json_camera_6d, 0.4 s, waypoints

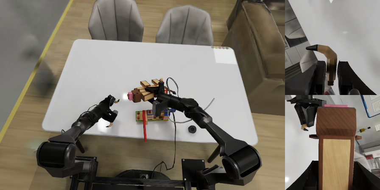R 26 -6 821, -79 -28 54, 1 -89 -45, 31. L -170 33 957, 38 -39 84, -51 67 54, 13. Camera 960, 0 -51 -86
{"right": {"position": [0.026, -0.006, 0.821], "rotation": [-0.611, 0.351, -0.710, 0.010, -0.893, -0.451], "gripper": 0.031}, "left": {"position": [-0.170, 0.033, 0.957], "rotation": [0.773, 0.632, -0.056, -0.507, 0.668, 0.545], "gripper": 0.013}}

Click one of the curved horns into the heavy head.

{"right": {"position": [0.026, -0.006, 0.821], "rotation": [-0.611, 0.351, -0.710, 0.011, -0.893, -0.450], "gripper": 0.000}, "left": {"position": [-0.119, 0.037, 0.915], "rotation": [0.536, 0.843, 0.048, -0.601, 0.341, 0.723], "gripper": 0.000}}
